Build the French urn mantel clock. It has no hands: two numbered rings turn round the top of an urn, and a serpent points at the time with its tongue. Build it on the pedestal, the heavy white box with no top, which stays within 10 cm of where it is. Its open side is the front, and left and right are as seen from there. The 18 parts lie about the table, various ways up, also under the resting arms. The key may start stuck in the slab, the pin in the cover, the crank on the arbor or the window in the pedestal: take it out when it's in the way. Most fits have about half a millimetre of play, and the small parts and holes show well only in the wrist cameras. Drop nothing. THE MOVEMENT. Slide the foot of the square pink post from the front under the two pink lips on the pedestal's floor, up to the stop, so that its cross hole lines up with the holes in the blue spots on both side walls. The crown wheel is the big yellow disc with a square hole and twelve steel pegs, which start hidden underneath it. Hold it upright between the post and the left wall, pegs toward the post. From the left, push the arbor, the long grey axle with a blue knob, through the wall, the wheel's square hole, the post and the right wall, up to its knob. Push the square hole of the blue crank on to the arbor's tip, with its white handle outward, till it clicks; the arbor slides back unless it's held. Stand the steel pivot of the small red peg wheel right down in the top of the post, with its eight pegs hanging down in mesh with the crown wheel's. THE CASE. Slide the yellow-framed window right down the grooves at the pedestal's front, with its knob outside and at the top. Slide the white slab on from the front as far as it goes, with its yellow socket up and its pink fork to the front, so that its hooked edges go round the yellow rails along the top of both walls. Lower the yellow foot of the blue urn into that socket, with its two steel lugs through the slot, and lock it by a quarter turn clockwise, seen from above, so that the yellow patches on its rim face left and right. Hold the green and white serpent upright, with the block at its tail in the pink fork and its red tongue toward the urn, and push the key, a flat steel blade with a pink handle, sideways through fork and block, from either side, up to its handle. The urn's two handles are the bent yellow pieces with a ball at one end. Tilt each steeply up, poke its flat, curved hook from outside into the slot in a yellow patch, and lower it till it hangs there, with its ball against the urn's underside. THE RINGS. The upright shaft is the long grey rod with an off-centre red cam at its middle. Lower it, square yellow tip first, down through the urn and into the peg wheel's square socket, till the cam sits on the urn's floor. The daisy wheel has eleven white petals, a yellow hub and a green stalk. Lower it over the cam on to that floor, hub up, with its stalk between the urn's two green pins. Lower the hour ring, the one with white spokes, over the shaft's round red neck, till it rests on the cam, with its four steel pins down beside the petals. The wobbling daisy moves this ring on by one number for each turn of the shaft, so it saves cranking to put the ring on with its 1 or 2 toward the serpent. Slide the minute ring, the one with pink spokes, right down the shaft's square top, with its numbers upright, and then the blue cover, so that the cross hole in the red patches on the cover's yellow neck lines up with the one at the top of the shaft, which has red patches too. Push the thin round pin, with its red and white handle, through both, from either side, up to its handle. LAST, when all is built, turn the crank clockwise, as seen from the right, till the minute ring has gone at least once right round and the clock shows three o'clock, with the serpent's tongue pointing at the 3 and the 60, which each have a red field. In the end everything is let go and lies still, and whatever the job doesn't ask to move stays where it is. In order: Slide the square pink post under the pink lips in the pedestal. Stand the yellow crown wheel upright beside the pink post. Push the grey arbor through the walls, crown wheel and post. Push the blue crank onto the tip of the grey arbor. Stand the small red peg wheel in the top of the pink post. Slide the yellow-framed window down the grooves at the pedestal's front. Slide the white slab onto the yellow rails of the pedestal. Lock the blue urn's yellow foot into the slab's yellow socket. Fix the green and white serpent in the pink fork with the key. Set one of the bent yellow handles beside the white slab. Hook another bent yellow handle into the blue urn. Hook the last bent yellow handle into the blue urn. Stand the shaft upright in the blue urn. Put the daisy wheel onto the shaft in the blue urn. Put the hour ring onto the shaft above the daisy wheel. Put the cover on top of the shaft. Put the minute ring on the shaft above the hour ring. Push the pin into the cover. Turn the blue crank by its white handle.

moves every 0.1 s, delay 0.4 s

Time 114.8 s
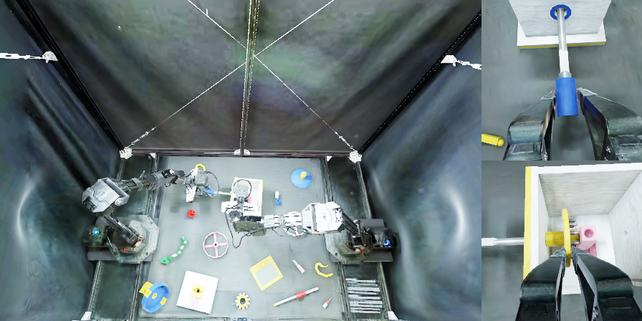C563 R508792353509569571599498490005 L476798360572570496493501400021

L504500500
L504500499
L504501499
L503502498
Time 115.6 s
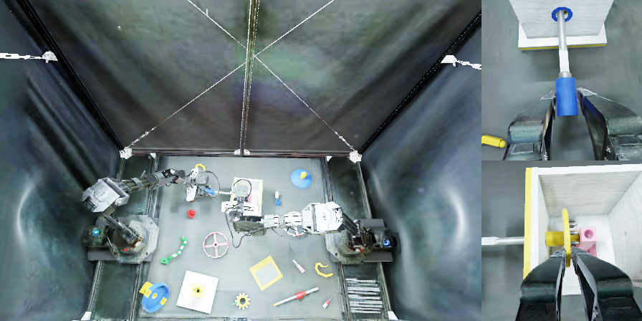C563 R508792354509569572599498490005 L476797360572570496493501400021

L504501500
L503500500
L503500499
L503500498
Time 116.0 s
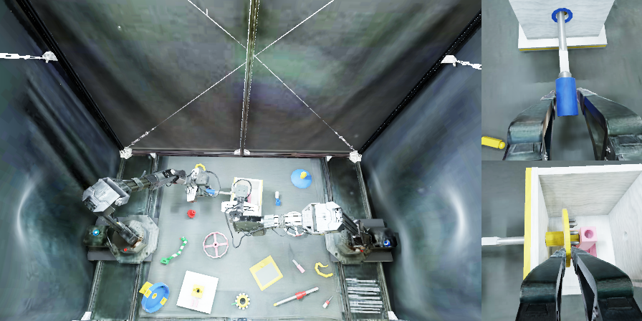C563 R508792354509569572599498490005 L477797360572570496494501400021

L504501498
L505501499
L504501498
L504501498
L504501498
L504501498
L504501498
L504501498
L504501498
L504500499
L504500499
L503500499
L502500499
L503499499
L503499499
L502499500
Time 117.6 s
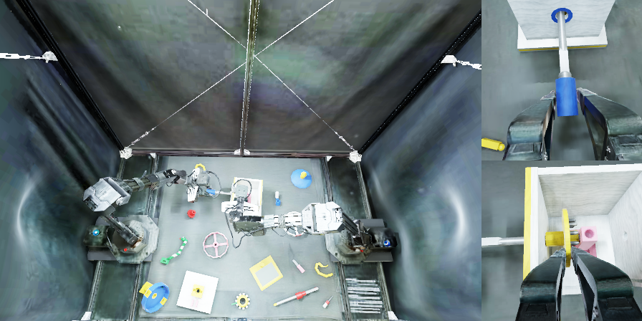C563 R508792353509569572599498490005 L477798360571570496493501400021

L502499499
L502500499
L502499499
L502500499
hold
L502499499
L500499499
L498499500
L497499500
L495499501
L495499500
L495499500
L495499500
L495499500
L496499500
L496499500
L496500500
L496500501
L497501500
L498501501
hold
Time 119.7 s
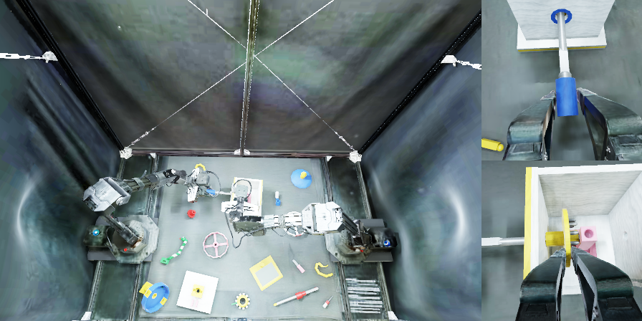C563 R508792353509569572599498490005 L477798360572569495493500400021

hold
hold
hold
hold
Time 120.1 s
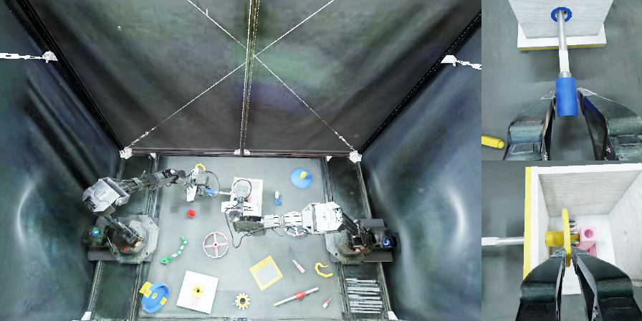C563 R508792353509569572599498490005 L476798360572569496493500400021

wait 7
L501500500
L502500500
L503500499
L503500499
L503500499
L503500499
L504501499
L504501499
L503501500
L503501501
L503500501
L503499501
L503498501
L503498500
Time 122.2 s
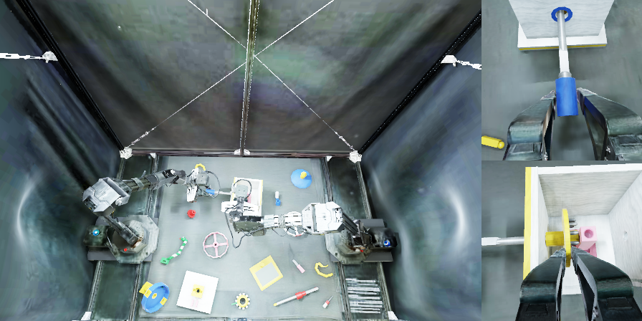C563 R508792353509569572599498490005 L476798360572570496494501400021

L503499500
L504499498
L504500499
L504501499
L504501499
L504501499
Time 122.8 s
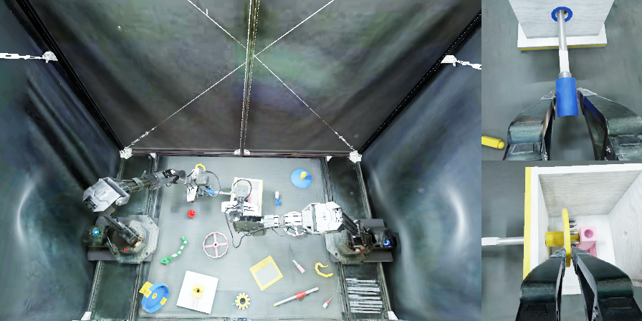C563 R508792353509569572599498490005 L477798360572570496494501400021

L504500499
L505499500
L505500500
L505499500
L503499500
L502498500
L502498500
L502499499
L502499500
L501499501
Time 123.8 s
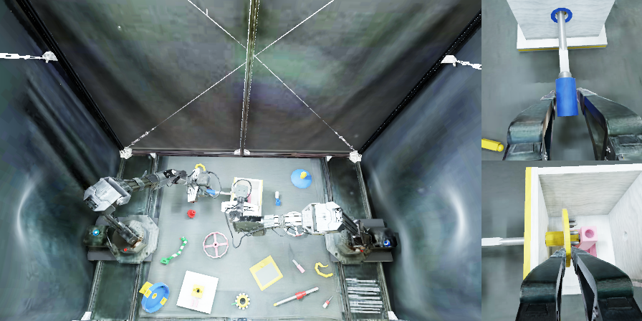C563 R508792353509569572599498490005 L477798360571570496493501400021

hold
L502498501
L501499500
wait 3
L501498500
L500499501
L498499501
L497499500
L495499501
L495499501
L496499501
L496499501
L495499501
L496499501
L496499501
L496499500
L496499500
L496500500
L497500501
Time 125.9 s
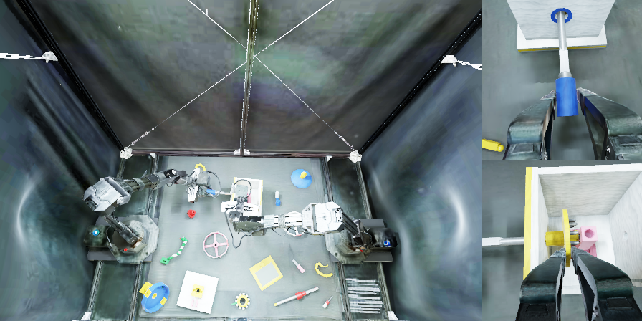C563 R508792353509569572599498490005 L477798360572570495493500400021

L497501501
L497502501
hold
hold
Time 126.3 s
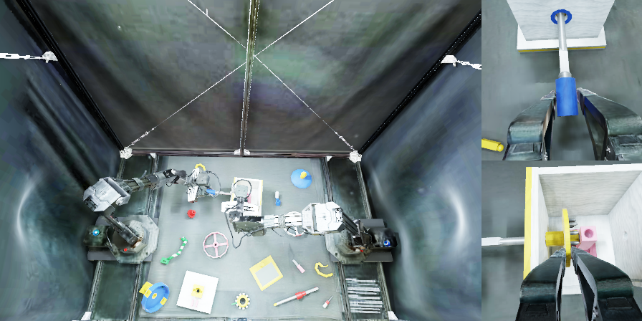C563 R508792353509569572599498490005 L477798360572569495493500400021

hold
L500501500
L498502500499501501490
L498501501
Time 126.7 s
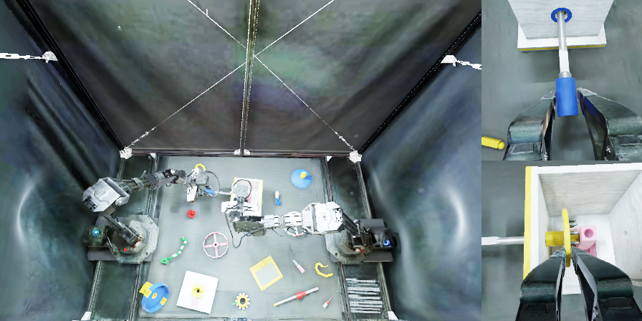C563 R508792353509569572599498490005 L477798360572569496493501400021

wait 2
L502501500
L503501500
L505501500
L505501499
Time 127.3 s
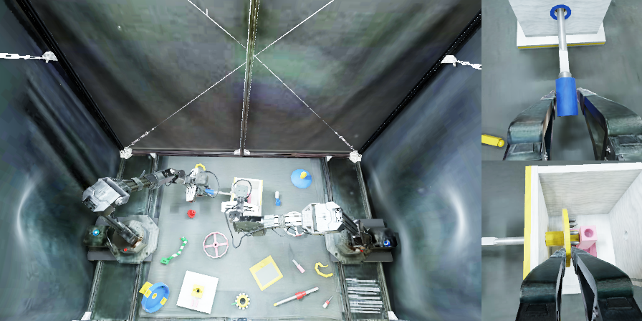C563 R508792353509569571599498490005 L476798360571570495493500400021

L504502499
L505502499
L504502500
L504501500
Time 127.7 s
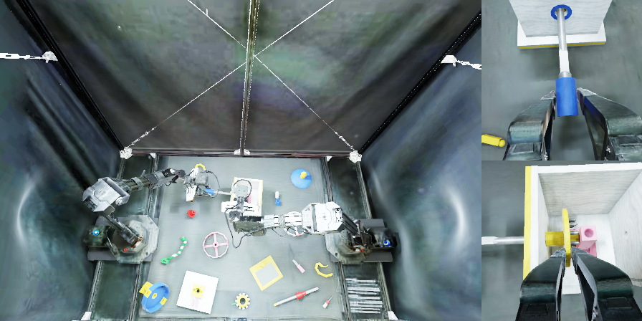C563 R508792353509569571599498490005 L476798360571570495493500400021

L504500500
L504500500
L504500499
L503499499
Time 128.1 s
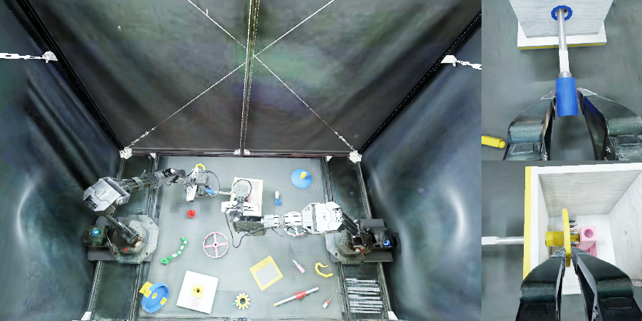C563 R508792353509569571599498490005 L476798360571570495493500400021

L504499497
L503500497
L503501497
L503501497
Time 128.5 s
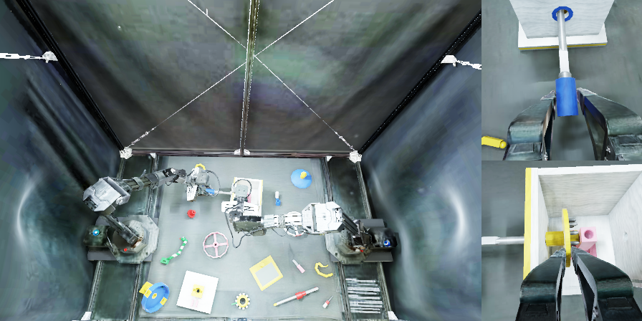C563 R508792354509569572599498490005 L476798360571570495493500400021

L503502496
L503503497
L503502499
L503502499
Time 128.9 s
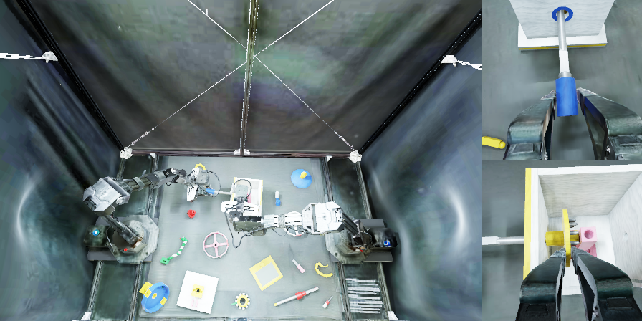C563 R508792354509569572599498490005 L476798360571570495493500400021

L503503500
L503502500
L504500500
L504500499
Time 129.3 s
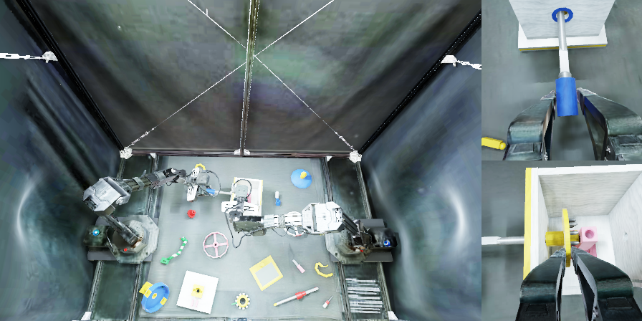C563 R508792354509569572599498490005 L477798360571570495493500400021

L503500499
L504500499
L504500498
L504500499
L504500499
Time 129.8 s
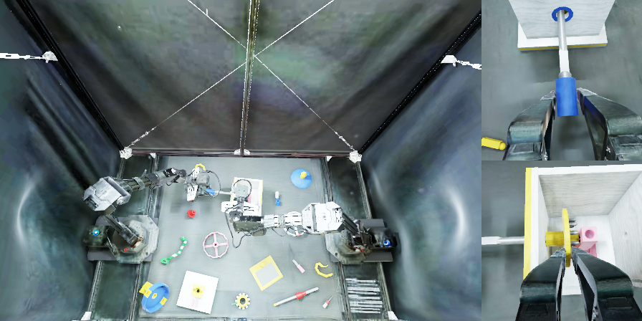C563 R508792354509569572599498490005 L477798360571570495493500400021

L504501498
L503500499
L503500499
L502501499
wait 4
L505499500
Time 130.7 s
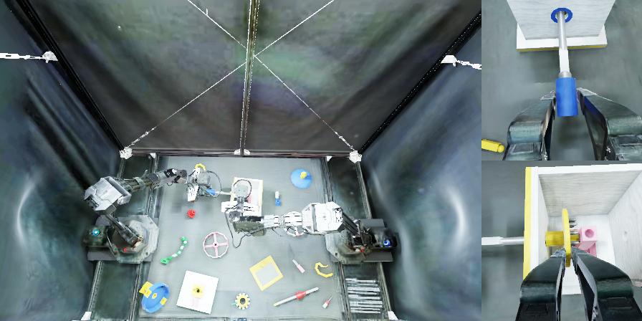C563 R508792353509569572599498490005 L477798360571570494493500400021

L508499500
L512498499
L515497499
L511498499
L509499500
L509500501
L511500499
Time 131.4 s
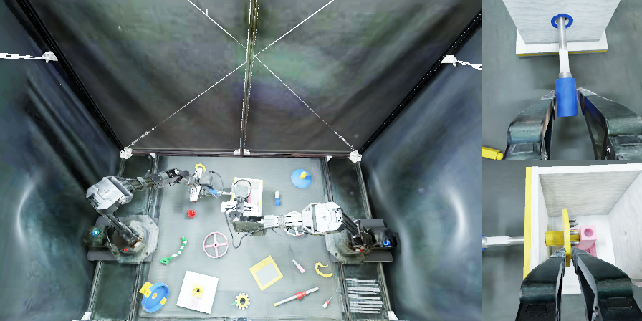C563 R508792353509569572599498490005 L480798360571570494493499400021

L511499499
L508500500
L507499501
L506499501
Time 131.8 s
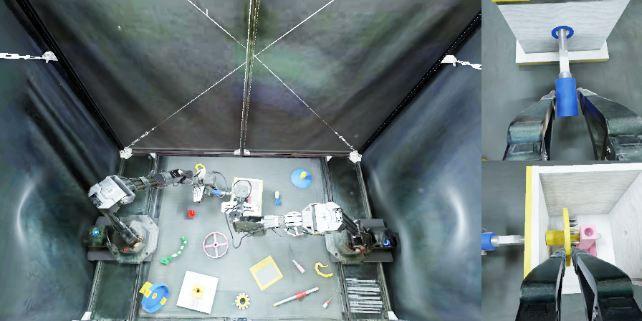C563 R508792353509569572600498490005 L484798359571570494493499400021

L504499501
L503500501
L503500501
L503499501
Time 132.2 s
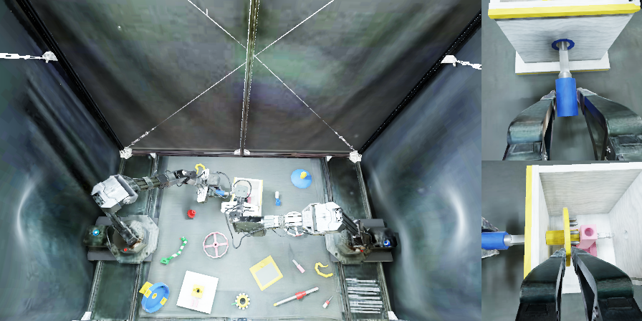C563 R508792353508569572600498490005 L488798359571570494493499400021

L502500501
L501500501
L502499501
L503500501
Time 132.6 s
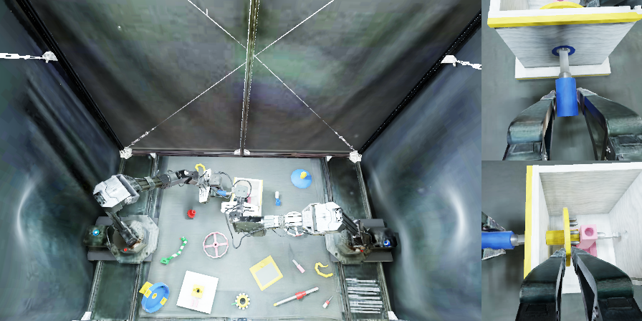C563 R508792353508569572600498490005 L490798359571570494493499400021

L503500501
L502500501
L502500501
L503500500
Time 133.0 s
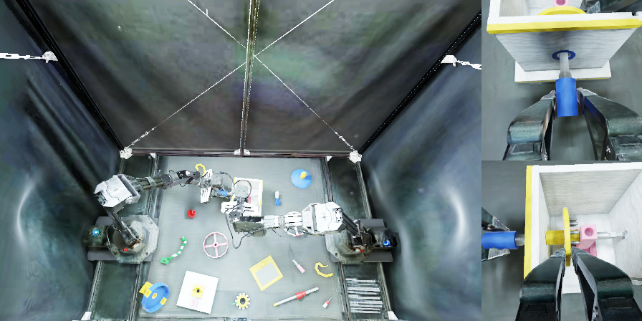C563 R508792353509569572600498490005 L491798359571570494493499400021

L502500500
hold
hold
hold
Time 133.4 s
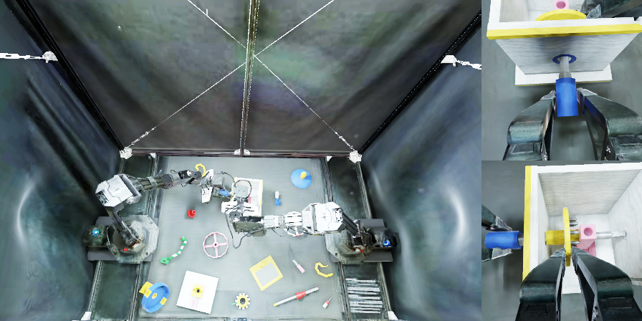C563 R508792353509569572599497490005 L493798359571570494493499400021

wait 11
R500500500500500500514
R499499500500500500506
hold
hold
L499499502
L499499502
L498499501
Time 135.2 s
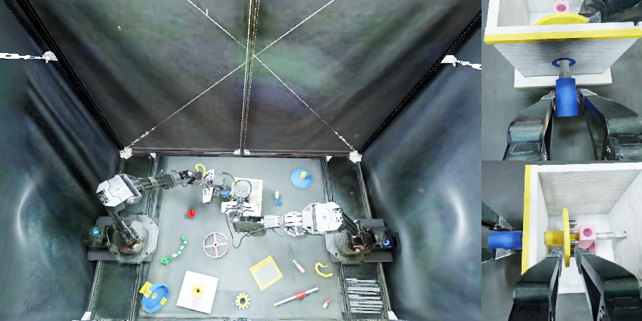C563 R508792353509569571599498490011 L493798358571570494493499400021

R500494495 L498500501
R499489489
R497483481
R496478475
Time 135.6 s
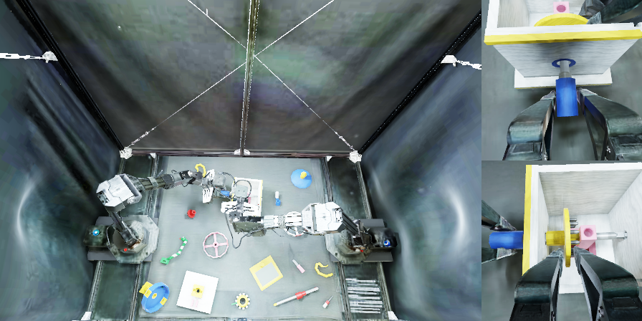C563 R508792353509569571599498490010 L493798358571570494493499400021

R496472467
R495465462
R497472472
R499483483
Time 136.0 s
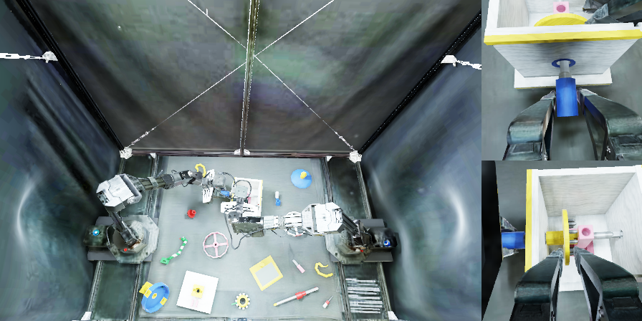C563 R508790351510569572599497489010 L493798358571570494492499400021

R501491493
R501492496
R501492496
R500494497
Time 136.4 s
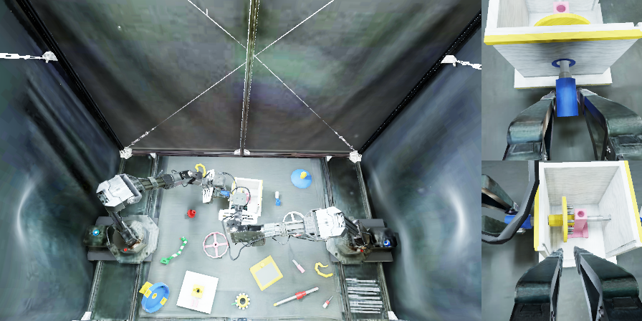C563 R506783342510569572599496490010 L493798358571570494492499400021

R500497498
R500499498
hold
hold
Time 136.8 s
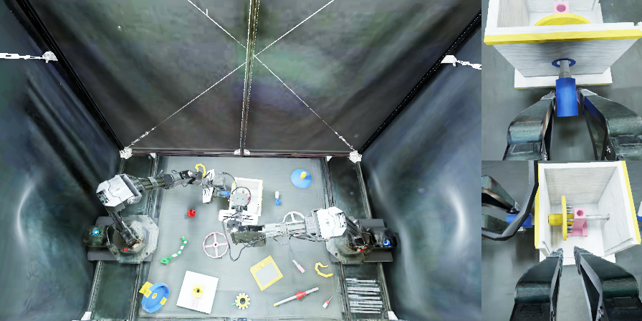C563 R507781341509569572599497490010 L493798358571570494492499400021

hold
hold
hold
hold
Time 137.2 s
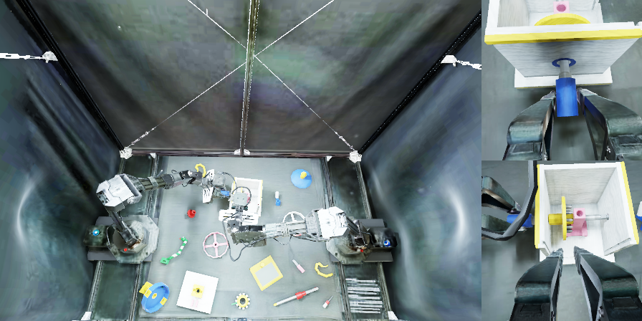C563 R507780341509569572599498490010 L493798359571570494492499400021

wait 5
L500499501
L502500500
L505500500
L508500499
L511499499
L512499499
L511500500
L511500500
L510501499
L510500500
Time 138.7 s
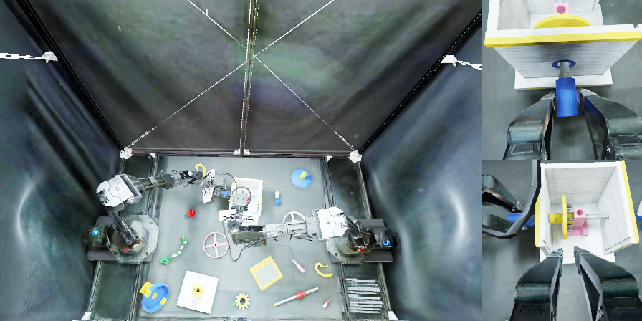C563 R507780341509569572599498490010 L494798358571570494492500400021

L510500499
L510500499
L510501500
L510501500
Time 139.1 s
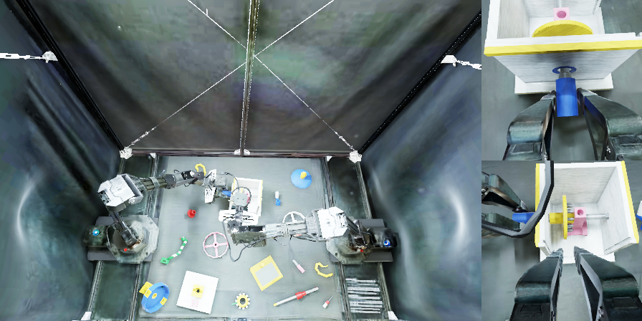C563 R507780341509569572599498490010 L496798358571570494492500400021

L510500499
L508500500
L507500500
L507500499
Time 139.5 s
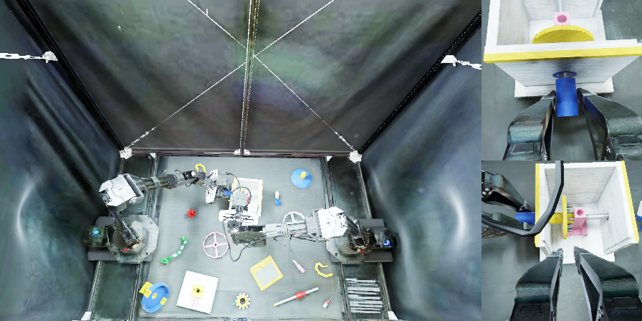C563 R507780341509569572599497490010 L497798358571570494492500400021

L507499500
L507500500
L505500500
L503500500
L503500500
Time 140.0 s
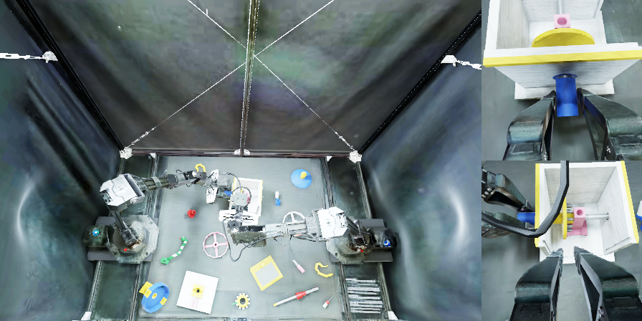C563 R507780341509569572599497490010 L498798358571570494492500400021

L503500500
L503500500
L503500500
L504499500
L503500500
L503500500
L503500500
L503500500
L503500500
L503500500
R515495504498499499531 L502500500
R528491507497498498531 L501500500501500500490
R529490507497498499518
R533493510496499499500
